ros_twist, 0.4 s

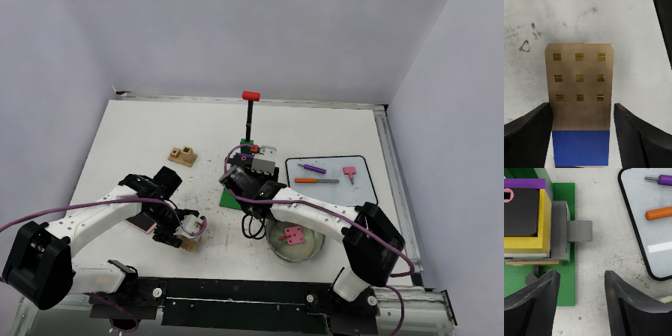R 305 -70 137, 84 -15 -53, -18 -98 0, 39. L 154 164 69, -20 -45 -87, -92 39 0, 55. Camera -152 -48 935, 54 1 -84, 3 -100 1

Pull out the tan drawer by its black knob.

right_twist: {linear: {x: 0.000, y: 0.000, z: 0.000}, angular: {x: 0.00, y: 0.00, z: 0.00}}
right_gripper: {position: 0.040}
left_twist: {linear: {x: 0.082, y: -0.026, z: 0.079}, angular: {x: -0.21, y: 0.32, z: 0.30}}
left_gripper: {position: 0.014}
